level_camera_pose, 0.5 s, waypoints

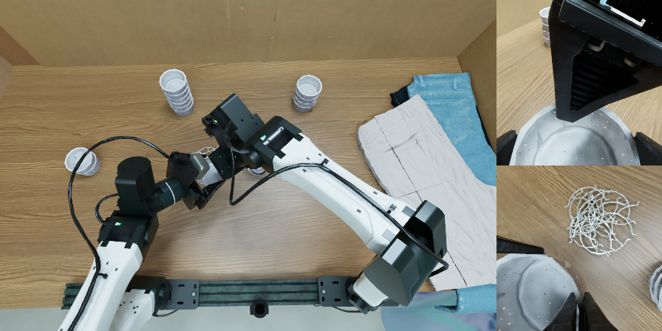R -55 613 229, -43 89 16, 73 24 64, 6. L -81 609 203, 73 39 56, 61 -1 -79, 75. Camera 801, 1 94 33, 100 -1 0
R486653307457589516573524564006 L480652301573539556561499421075

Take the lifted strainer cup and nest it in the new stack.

R492653311456588516572524565000 L472652298573539557562499421091
